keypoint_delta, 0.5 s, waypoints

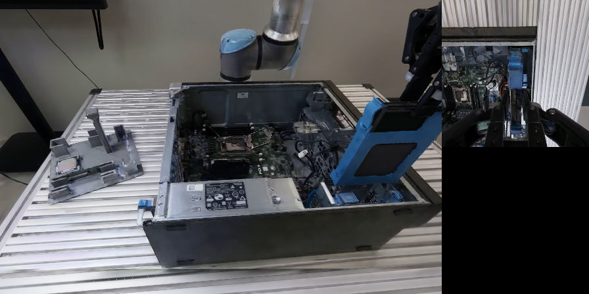R 245 142 238, 0 100 0, 8 0 -100, 22. Camera 469, 1 69 73, 100 -2 0

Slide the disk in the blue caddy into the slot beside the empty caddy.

R501517504501501478498501522
